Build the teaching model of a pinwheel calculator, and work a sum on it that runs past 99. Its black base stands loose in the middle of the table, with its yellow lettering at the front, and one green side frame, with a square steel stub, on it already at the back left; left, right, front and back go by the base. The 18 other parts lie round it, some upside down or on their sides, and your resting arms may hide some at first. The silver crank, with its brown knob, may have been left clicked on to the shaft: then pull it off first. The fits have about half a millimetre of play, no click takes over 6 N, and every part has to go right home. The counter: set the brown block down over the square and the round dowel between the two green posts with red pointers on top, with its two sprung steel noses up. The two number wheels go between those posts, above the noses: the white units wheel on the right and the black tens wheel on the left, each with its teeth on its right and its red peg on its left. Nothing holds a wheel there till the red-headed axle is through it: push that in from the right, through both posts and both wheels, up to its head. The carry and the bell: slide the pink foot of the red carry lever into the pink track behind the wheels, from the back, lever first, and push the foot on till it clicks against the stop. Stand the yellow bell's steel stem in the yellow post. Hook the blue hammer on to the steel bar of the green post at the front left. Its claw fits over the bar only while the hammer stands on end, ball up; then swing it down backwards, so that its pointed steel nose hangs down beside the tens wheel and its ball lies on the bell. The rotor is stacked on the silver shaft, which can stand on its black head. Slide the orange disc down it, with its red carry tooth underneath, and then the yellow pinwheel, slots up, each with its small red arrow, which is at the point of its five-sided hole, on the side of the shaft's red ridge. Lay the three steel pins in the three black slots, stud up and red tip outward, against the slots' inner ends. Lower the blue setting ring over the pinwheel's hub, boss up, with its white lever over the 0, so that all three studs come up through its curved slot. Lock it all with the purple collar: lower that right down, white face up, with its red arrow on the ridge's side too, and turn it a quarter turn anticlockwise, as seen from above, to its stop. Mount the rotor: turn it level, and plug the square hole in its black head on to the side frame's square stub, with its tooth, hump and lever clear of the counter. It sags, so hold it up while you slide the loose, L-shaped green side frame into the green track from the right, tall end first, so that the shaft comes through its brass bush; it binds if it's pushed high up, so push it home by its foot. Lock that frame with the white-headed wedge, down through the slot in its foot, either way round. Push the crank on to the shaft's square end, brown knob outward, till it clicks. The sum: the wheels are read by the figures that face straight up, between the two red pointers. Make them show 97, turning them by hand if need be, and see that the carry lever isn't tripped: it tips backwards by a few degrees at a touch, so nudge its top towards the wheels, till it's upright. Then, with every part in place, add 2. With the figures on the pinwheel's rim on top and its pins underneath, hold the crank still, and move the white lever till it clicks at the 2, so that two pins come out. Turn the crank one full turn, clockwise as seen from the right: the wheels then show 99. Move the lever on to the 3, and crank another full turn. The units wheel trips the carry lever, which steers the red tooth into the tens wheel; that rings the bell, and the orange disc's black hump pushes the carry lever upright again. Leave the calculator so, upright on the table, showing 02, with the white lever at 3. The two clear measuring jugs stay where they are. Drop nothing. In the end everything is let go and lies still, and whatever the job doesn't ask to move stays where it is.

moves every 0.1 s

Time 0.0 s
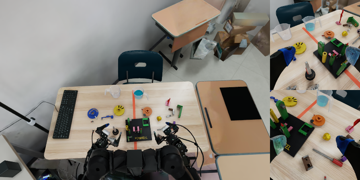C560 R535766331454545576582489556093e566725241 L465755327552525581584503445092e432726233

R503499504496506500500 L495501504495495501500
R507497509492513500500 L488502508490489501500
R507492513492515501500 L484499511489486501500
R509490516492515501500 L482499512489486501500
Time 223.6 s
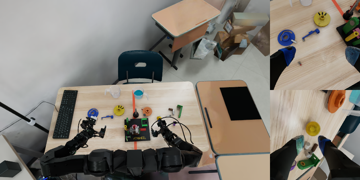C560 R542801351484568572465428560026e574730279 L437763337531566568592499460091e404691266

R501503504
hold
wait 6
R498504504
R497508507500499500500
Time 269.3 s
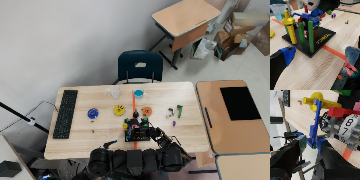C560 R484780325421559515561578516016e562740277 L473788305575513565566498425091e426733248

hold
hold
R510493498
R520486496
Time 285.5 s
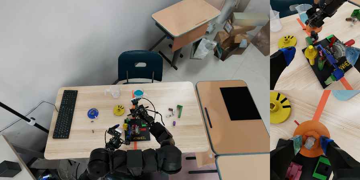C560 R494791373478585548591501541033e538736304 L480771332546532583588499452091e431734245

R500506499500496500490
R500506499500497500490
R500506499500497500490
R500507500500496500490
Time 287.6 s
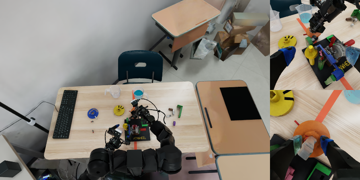C560 R494798373469584545583501555034e538734307 L480771332546532583588499452091e431734245

R498498500500500500511
R498498500500500500508
R498498500
R498498500
R498498501
R497498501
R498498500
hold
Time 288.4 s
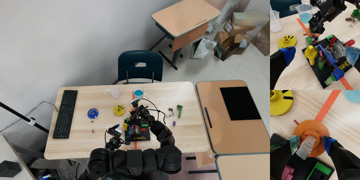C560 R494798372470584544583501555043e538734307 L480771332546532583588499452091e431734245

R498499501
hold
hold
hold
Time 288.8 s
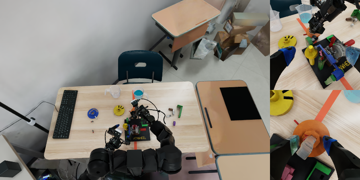C560 R494798372470584544583501555043e539734307 L480771332546532583588499452091e431735245

hold
R503492496 L495500514495498502460
R506484492 L490500528491495503460
R504481493 L489493534494494503462
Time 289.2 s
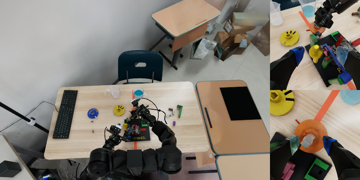C560 R495793371471584545583499556043e542734306 L477773337541543581590498456053e431737249

R505486490501501505500 L490495534496495502481
R506486490501502508500 L489501535495495502493
R509487491500502508500 L487504537495495503500
R510486491501503510540 L488507536495496502500
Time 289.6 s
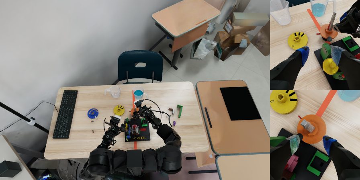C560 R498788368464581547584507553050e550736301 L473774350534550579593498462041e434742260

R512486490503504512540 L488509536495496502500
R514488489503504511534 L488511535494496503500
R515486488503504511515 L489513534494496502500
R517484488505505512505 L490516533495496502500
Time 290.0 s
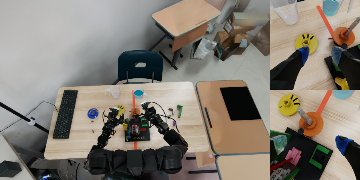C560 R505783364455572553586519548091e560736292 L468779364527558577595498468041e437744272

R520485487505505511500 L491518530494496502500
R522485485505505509500 L492522528494496502500
R525483485506505508500 L492524527494496502500
R527484484505505507500 L492526524493497502500
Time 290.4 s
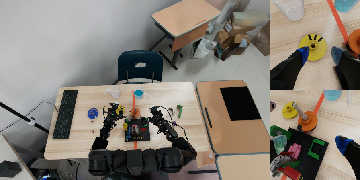C560 R513778359452563561587525543091e568735282 L465787373522565573596497474041e441744283

R528485483505505505500 L494525520495497502500
R528484484505505503500 L496526515496497502500
R528485483504505502500 L498528511496498502500
R528485484503503499500 L499517507497499502500
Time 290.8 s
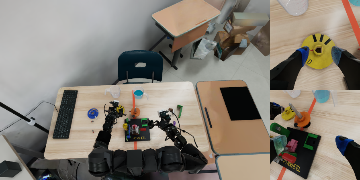C560 R527771351454556569589527537091e578726270 L462798379516570569598499478041e447742293

R529487483503502497500 L500505503
R530487485503502496500e516472482
R527489485501499493500e515471487 L501499501
R521490487500497492500
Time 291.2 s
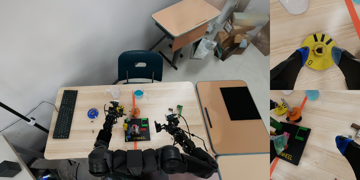C560 R539767345460558571591518536091e584715265 L462799380516571569598499479041e448741294

R516491490500497493500
R513493491500498494500
R508495494500499496500
R506496496500498496500
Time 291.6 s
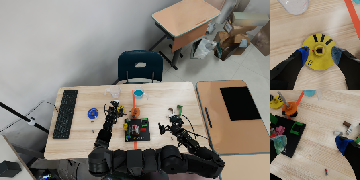C560 R544765342463562570592510539091e588706265 L462799380516571569598499478041e448741294

R506496496499497496500
R506496496499498495500
R505497496499498496500
R504497496499498496500
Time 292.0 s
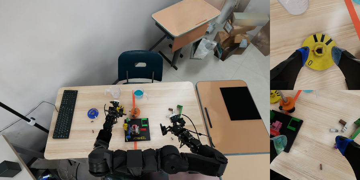C560 R547764340466565568591506541091e589700266 L462799380516571569598499478041e448741294

R504497497499498496500
R503497497499498497500
R502499497
R499499498
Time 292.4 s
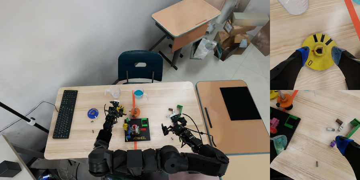C560 R549763340468567567590501543091e589697266 L462799380516571569598499478041e448741294

R498500498
R498500499
R498500498
R498500499
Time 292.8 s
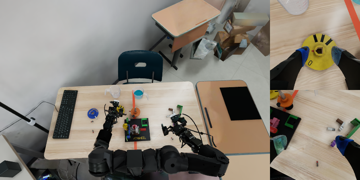C560 R549763340467567567590501543091e589697266 L462799380516571569598499478041e448741295

hold
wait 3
L501506501
L501511501500501499500
L501513499
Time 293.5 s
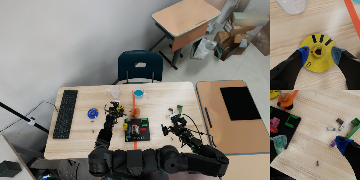C560 R549763340467567567590502543091e589697266 L463801380517570569597498477041e449740296

L499511499
L500509499
L500505499
L500505499
